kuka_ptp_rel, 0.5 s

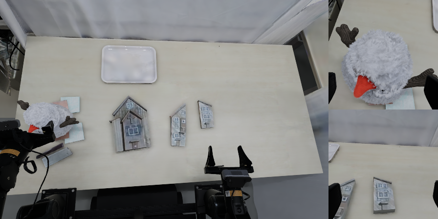R joints 0 1 1 -4 17 -2, 184 -308 209, 97 -3 -25, 0 -100 9, 100. L joints 8 54 -31 -4 29 3, 260 339 214, 67 10 -74, 15 -99 1, 100. Camera 154 -1 871, 25 -13 -96, -1 -99 13

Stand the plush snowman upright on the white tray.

L: PTP_REL {A1 -0.24, A2 14.27, A3 1.87, A4 -9.18, A5 -16.18, A6 9.22}
